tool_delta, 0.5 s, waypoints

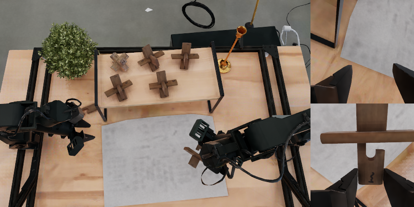R 160 778 157, -35 92 19, -80 -40 45, 28. L -210 837 208, 64 76 3, 40 -30 -86, 45. Camera 926, 1 94 35, 100 -1 0

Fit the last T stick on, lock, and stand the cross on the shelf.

R494496499493505488472 L490476495511488508501
